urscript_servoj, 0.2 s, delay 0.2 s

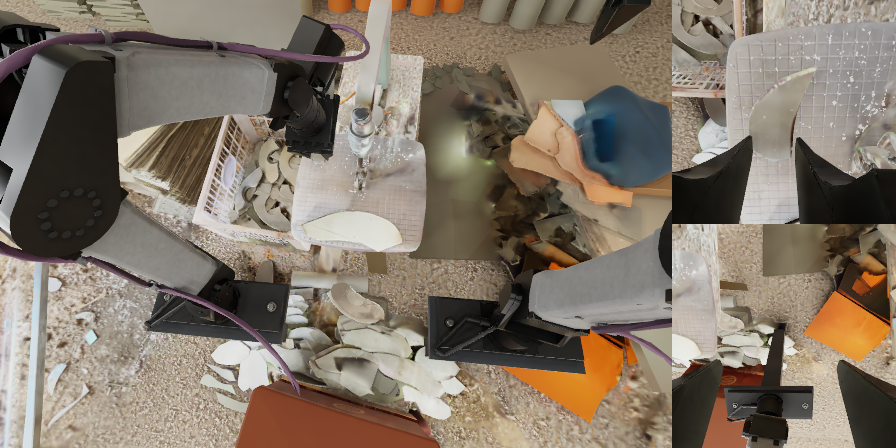R joints -12 86 111 -88 -6 -9, 272 -274 817, 46 2 -89, -2 -100 -3, 85. L joints -26 89 50 -26 -7 -21, 289 96 548, 43 -8 -90, -8 -100 5, 31. Camera -75 0 1073, 38 9 -92, 9 -99 -5
servoj([-0.2078, 1.5010, 1.9391, -1.5425, -0.1078, -0.1581]) # right
rq_move(5) # right
servoj([-0.4555, 1.5606, 0.8785, -0.4547, -0.1219, -0.3588]) # left
rq_move(164) # left

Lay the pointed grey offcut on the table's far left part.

rq_move(3) # right
servoj([-0.4668, 1.5997, 0.8410, -0.4474, -0.1549, -0.3802]) # left
rq_move(185) # left
